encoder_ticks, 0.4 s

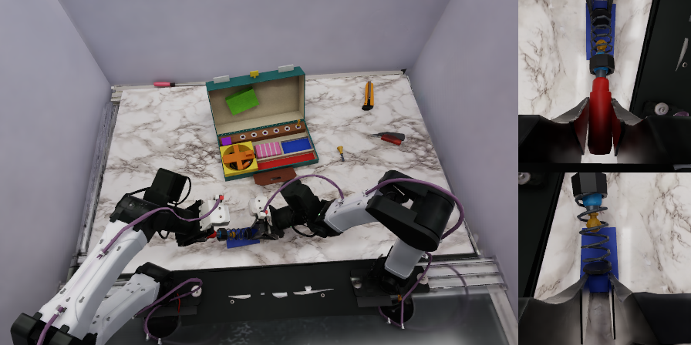R joints 53 100 31 37 -39 -23, 149 53 30, -11 91 -41, 99 12 0, 22. L joints -24 51 40 -59 30 52, 129 184 110, 7 -58 -81, -99 -14 2, 26. Camera -127 40 890, 48 -1 -88, -5 -100 -2
2648,3186,2404,2470,1607,1791,22,1774,2624,2506,1378,2395,2642,26

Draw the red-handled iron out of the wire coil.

2648,3186,2404,2471,1609,1792,0,1938,2618,2575,1172,2436,2863,0
